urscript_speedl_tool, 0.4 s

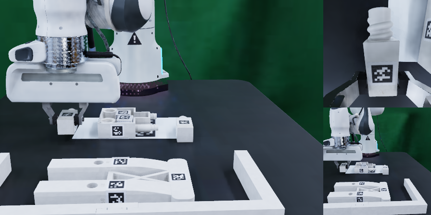R -178 233 691, -2 100 1, 100 2 3, 30. Camera 277, 0 29 96, 100 0 0

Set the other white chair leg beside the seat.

speedl(in_tool([0.000, -0.001, -0.002, 0.00, 0.00, -0.01]), a=5)
rq_move(255)
